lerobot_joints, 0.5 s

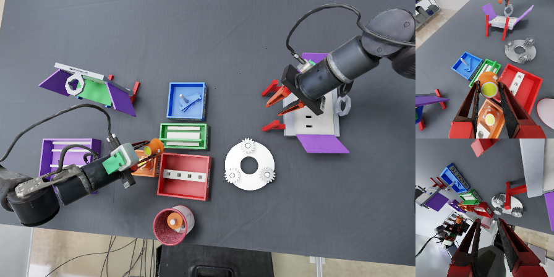R joints 29 130 -98 38 -74 50, 433 -264 155, -25 65 -72, -55 -71 -45, 27. L joints -15 140 -34 66 68 -44, 340 35 163, 45 -60 -67, -87 -46 -17, 30. Camera 297 -210 676, 13 19 -97, 1 -98 -19
{"right_j1.pos": 28.7, "right_j2.pos": 130.2, "right_j3.pos": -97.7, "right_j4.pos": 37.9, "right_j5.pos": -73.6, "right_j6.pos": 50.4, "right_grip.pos": 32, "left_j1.pos": -15.4, "left_j2.pos": 140.3, "left_j3.pos": -34.4, "left_j4.pos": 65.8, "left_j5.pos": 68.5, "left_j6.pos": -44.0, "left_grip.pos": 35}

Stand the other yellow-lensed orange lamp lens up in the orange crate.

{"right_j1.pos": 29.6, "right_j2.pos": 126.9, "right_j3.pos": -104.8, "right_j4.pos": 16.3, "right_j5.pos": -76.9, "right_j6.pos": 25.2, "right_grip.pos": 30, "left_j1.pos": -15.0, "left_j2.pos": 126.7, "left_j3.pos": -32.9, "left_j4.pos": 52.6, "left_j5.pos": 68.7, "left_j6.pos": -43.5, "left_grip.pos": 0}
